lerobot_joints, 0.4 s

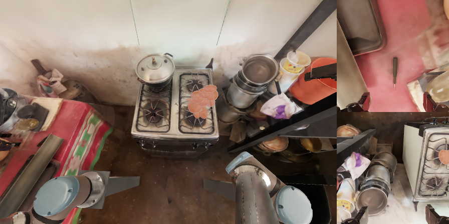R joints 45 -128 111 -94 -70 -41, 369 -451 523, 48 1 -88, -1 100 1, 87. L joints 151 -71 117 -135 -111 92, 218 859 153, 31 -19 -93, 51 86 0, 85. Camera 76 0 861, 43 4 -90, 4 -100 -2
{"right_j1.pos": 45.1, "right_j2.pos": -127.5, "right_j3.pos": 111.5, "right_j4.pos": -93.8, "right_j5.pos": -70.0, "right_j6.pos": -41.5, "right_grip.pos": 100, "left_j1.pos": 150.6, "left_j2.pos": -71.4, "left_j3.pos": 117.1, "left_j4.pos": -135.2, "left_j5.pos": -111.0, "left_j6.pos": 91.8, "left_grip.pos": 97}

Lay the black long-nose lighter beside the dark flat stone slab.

{"right_j1.pos": 45.1, "right_j2.pos": -127.5, "right_j3.pos": 111.5, "right_j4.pos": -93.8, "right_j5.pos": -70.0, "right_j6.pos": -41.5, "right_grip.pos": 100, "left_j1.pos": 150.5, "left_j2.pos": -72.4, "left_j3.pos": 116.8, "left_j4.pos": -134.2, "left_j5.pos": -110.7, "left_j6.pos": 91.6, "left_grip.pos": 100}
